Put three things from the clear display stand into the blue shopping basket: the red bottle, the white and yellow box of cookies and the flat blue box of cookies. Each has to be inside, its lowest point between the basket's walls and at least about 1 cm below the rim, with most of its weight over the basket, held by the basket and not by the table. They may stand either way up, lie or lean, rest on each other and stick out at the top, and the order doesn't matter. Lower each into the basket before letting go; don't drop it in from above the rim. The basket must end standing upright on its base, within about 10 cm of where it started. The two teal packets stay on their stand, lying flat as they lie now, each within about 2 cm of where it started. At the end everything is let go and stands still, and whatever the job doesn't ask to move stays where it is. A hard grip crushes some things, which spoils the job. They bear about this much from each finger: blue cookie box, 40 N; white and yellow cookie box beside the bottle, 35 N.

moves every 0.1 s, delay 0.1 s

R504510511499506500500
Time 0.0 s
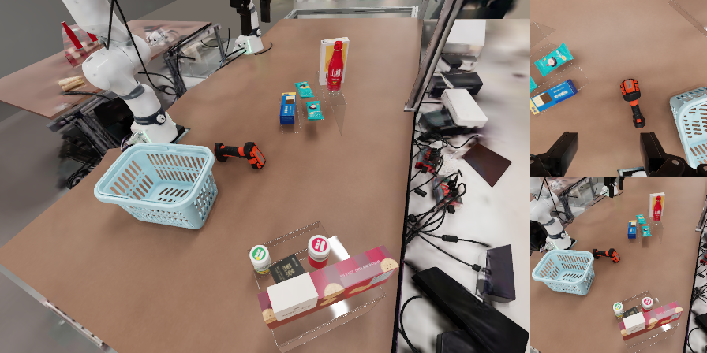C547 R489549412490599506445499416064e385492450

R507519522499512499500
R508519522499512499500
R508522528499514499500
R507524532499517498500
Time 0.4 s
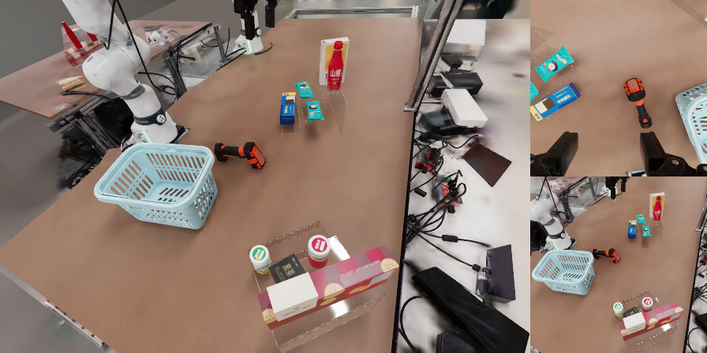C547 R491554416490599506439498421064e385492450

R506522531499518498500
R506524534499519498500
R506525536499520497500
R505522534499519497500
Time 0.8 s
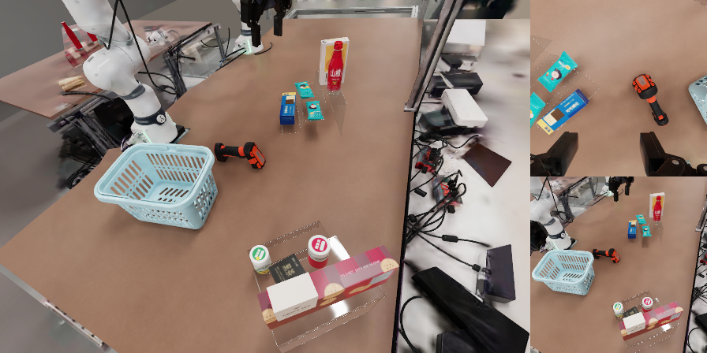C547 R495562424491599505427497432064e385492452

R504524535499520497500
R504525536499521497500
R503522533499519498500
R504523535499519498500
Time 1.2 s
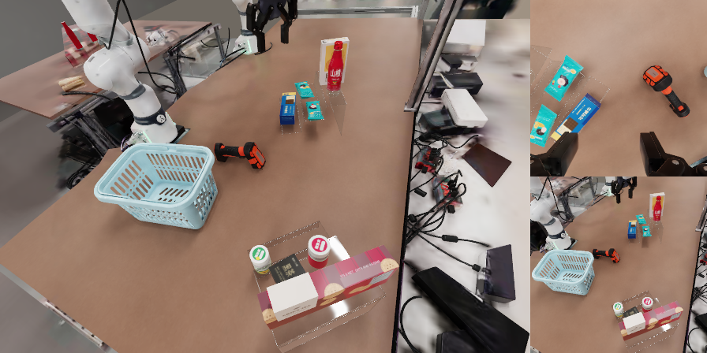C547 R498570433493600504416496446064e385491454

R505524535499520498500
R505522532499519497500
R506525533499520498500
R507526533499521498500
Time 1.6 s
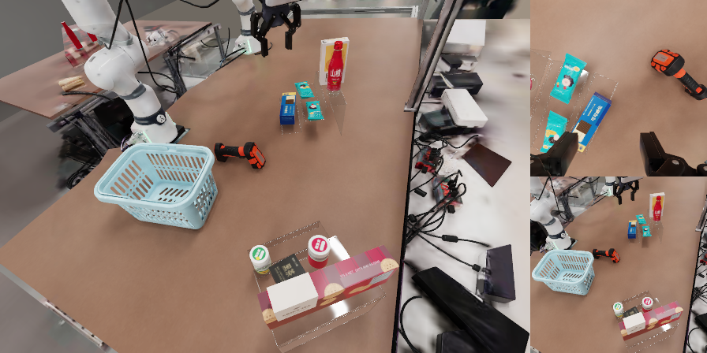C547 R500577442495600504408497460064e385491455

R507524530499519498500
R509527531498519498500
R510529531498520499500
R510527527498519499500
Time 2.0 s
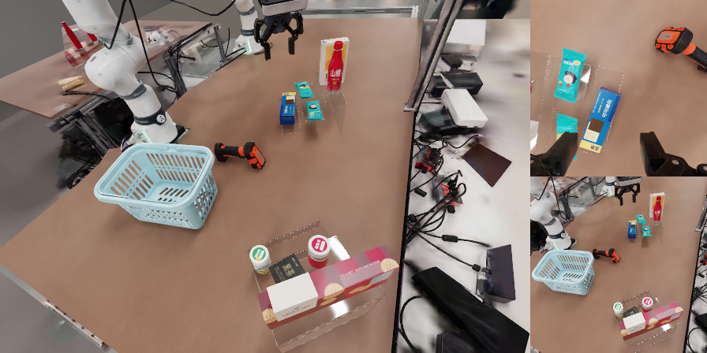C547 R503584452497600504403498477064e386491456

R510531525497519499500
R511534523496521499500
R509530518497518499500
R508534517497515499500
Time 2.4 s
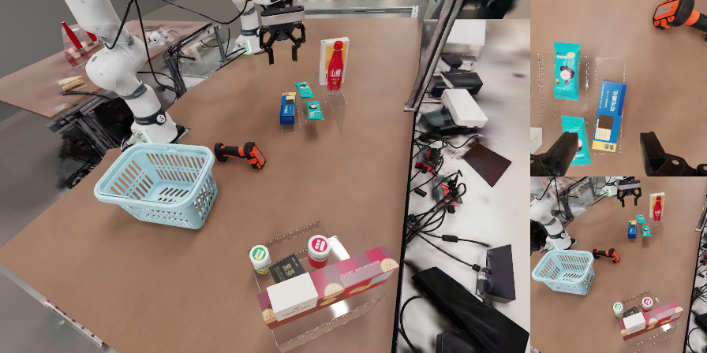C547 R505593461498600503400498496064e390493457

R507537515498512499500
R506537513498510499500
R505541510498506499500
R505544507498504499500
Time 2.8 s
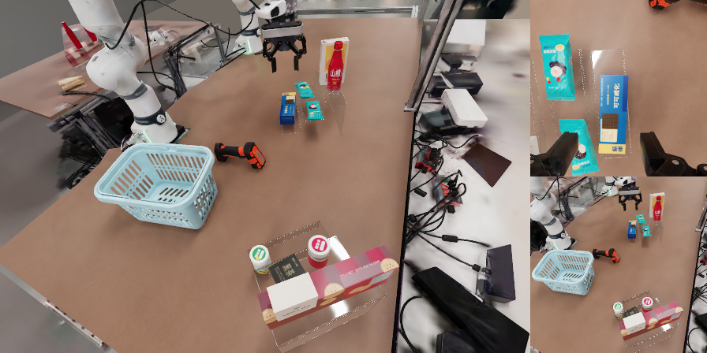C547 R507605467499600502400499510064e395495457

R504545505498502499500
R503536503
R502531501
R502525500
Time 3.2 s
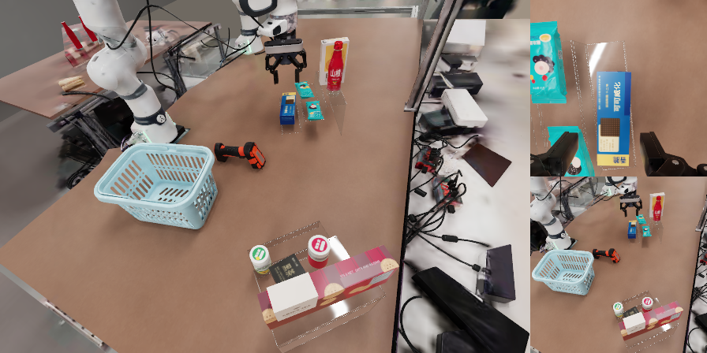C547 R508618469499600501401499511064e400497457

R502522499
R501519499
R501517499
R501514498
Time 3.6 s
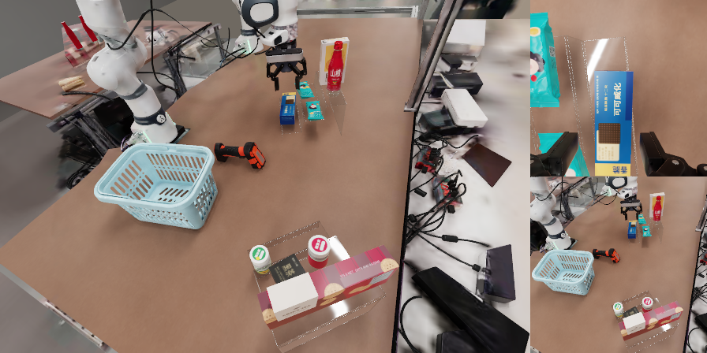C547 R508624469499600501401499511064e403499457

R501512498
R501511498
R501510498
R501510498
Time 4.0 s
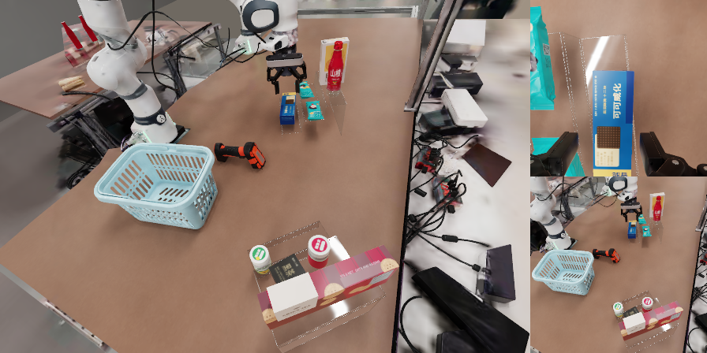C547 R508628469499600502401499511064e405500456

R501508498
R501505497
R501503497
R501501497
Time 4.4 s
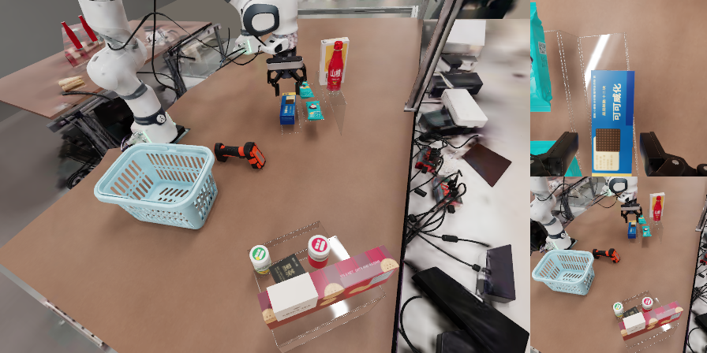C547 R508630469499600502401499511064e406500456

R501500497
R501500497
R501501498
hold
